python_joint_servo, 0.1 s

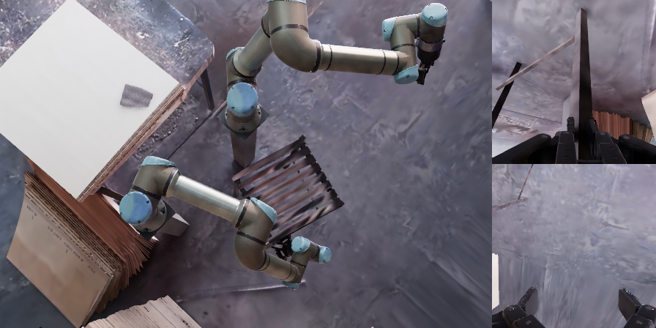R joints -45 -70 85 -120 -106 31, -441 -812 237, -36 1 -93, 21 -97 -9, 88. L joints -70 5 48 -100 -97 -187, -474 2 -449, 60 36 -71, -51 86 0, 18. Camera -397 125 1797, 13 -14 -98, -73 -68 0
right.servo_j([-0.781, -1.219, 1.482, -2.102, -1.846, 0.542])
right.gripper.move(0.088)
left.servo_j([-1.218, 0.087, 0.846, -1.742, -1.700, -3.264])
left.gripper.move(0.018)

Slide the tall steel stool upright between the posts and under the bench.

left.servo_j([-1.239, 0.076, 0.877, -1.755, -1.697, -3.263])
left.gripper.move(0.017)
